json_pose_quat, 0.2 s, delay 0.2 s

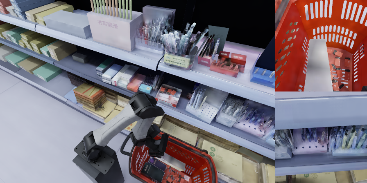R 341 -313 811, 76 -3 -65, -2 -100 2, 73. L 249 65 374, 18 -73 -66, -97 -22 -2, 33. Camera -102 -9 1287, 57 37 -73, 53 -85 -1
{"right": {"position": [0.341, -0.313, 0.811], "rotation": [0.012, 0.907, -0.006, 0.420], "gripper": 0.073}, "left": {"position": [0.249, 0.065, 0.374], "rotation": [0.249, 0.710, -0.571, 0.330], "gripper": 0.033}}

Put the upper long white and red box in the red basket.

{"right": {"rotation": [0.012, 0.907, -0.007, 0.420]}, "left": {"position": [0.245, 0.040, 0.312], "rotation": [0.242, 0.722, -0.573, 0.304], "gripper": 0.023}}
